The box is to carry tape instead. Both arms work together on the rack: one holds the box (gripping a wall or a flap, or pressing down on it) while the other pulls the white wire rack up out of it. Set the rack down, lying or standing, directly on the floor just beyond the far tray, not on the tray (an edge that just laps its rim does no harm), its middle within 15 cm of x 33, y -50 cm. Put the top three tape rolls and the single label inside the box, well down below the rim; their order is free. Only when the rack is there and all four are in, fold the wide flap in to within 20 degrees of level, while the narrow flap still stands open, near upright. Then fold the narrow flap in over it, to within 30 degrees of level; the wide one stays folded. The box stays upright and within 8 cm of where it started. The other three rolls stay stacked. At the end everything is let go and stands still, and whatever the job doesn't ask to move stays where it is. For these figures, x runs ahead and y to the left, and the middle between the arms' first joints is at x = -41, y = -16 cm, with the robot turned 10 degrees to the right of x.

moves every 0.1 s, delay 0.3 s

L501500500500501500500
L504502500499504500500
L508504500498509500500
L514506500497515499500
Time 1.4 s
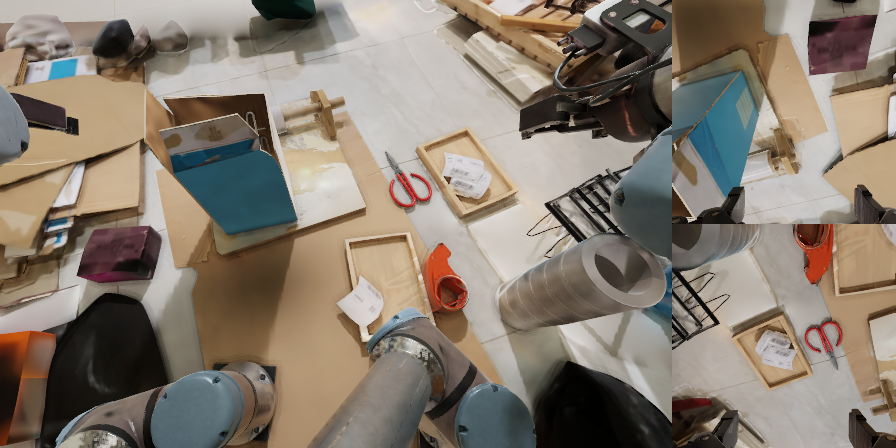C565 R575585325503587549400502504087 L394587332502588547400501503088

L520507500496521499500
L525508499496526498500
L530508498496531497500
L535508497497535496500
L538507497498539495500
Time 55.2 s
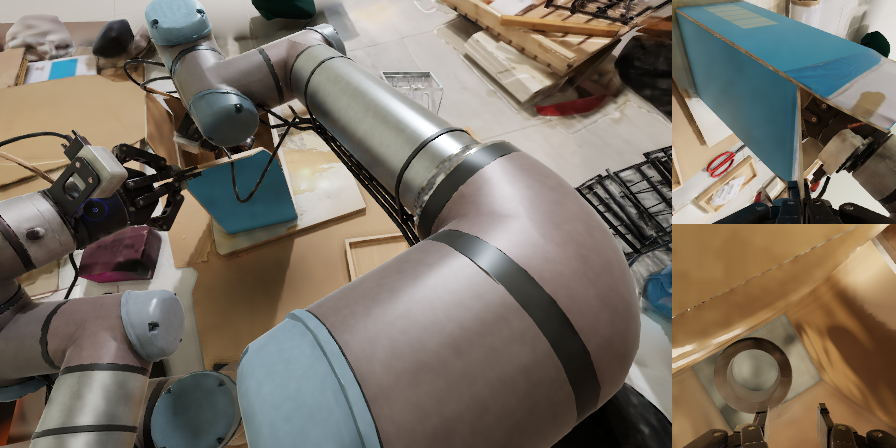C565 R439636355487599505405487528041 L445599321552548571474430567003

R503423493
R502451494
R501473496
R500485498
R500491498
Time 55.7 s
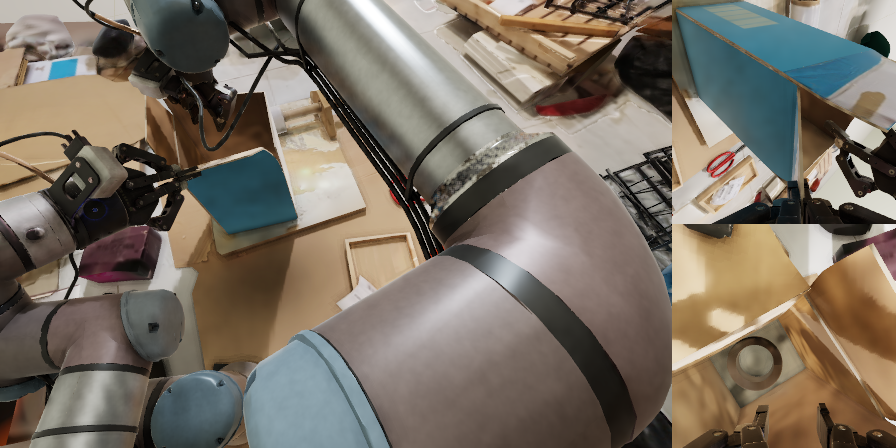C565 R439608354487599505405487528041 L445599321552548571474430567003

R500495499
R500498499
hold
hold
R499502500
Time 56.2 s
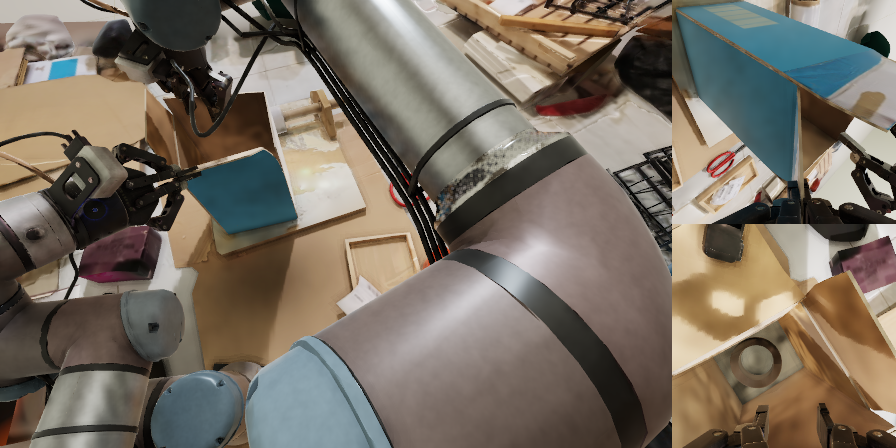C565 R440604354487599505405486528041 L445599321552548571474430567003

R499502500
R500503500
R500502500
hold
hold
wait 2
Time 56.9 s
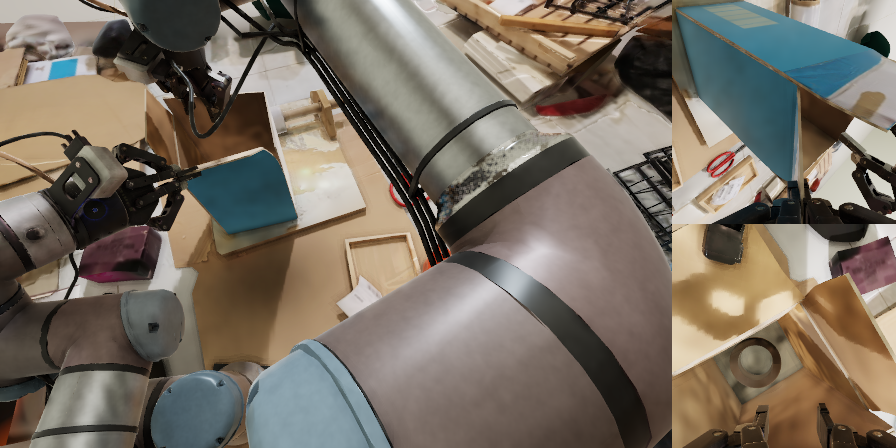C565 R440604354487599505405486528041 L445599321552548571474430567003

R505500503
R518499509500503500500
R540498517500507499500
R567496527500512499500
R596493533500518499500
R624492537499523498500
R603493528499519499500
R622494525499523498500
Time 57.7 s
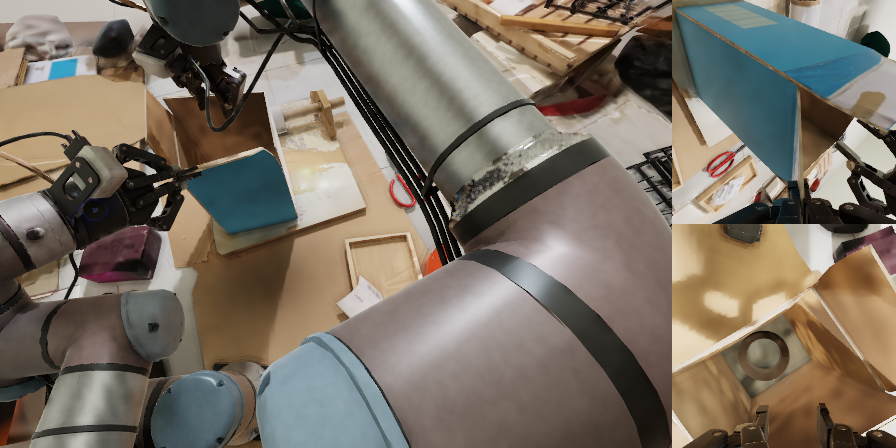C565 R448604357488599506406487533041 L445599321552548571474430567003

R640495518499526498500
R615496512499522499500
R636497505499526498500
R601497500499520499500
R624499491498525499500
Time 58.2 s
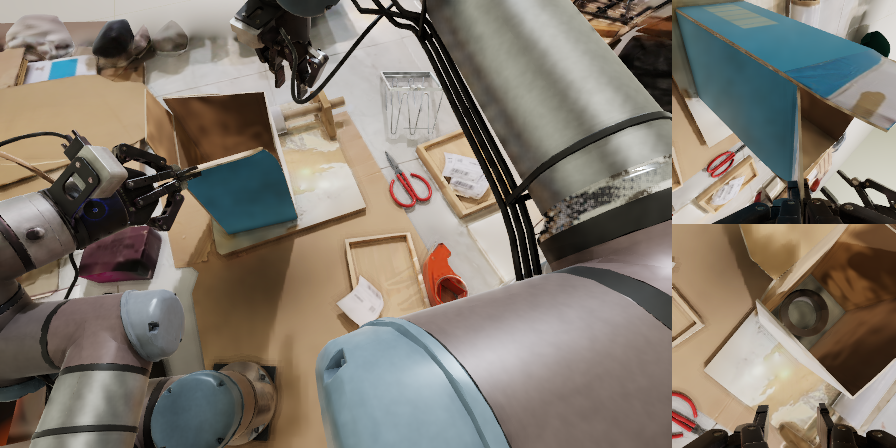C565 R487602368492599507418489556041 L445599321552548571474430567003

R645500478498530499500
R620501479498525499500
R636503465498530499500
R599503470498522499500
R614505455498527499500
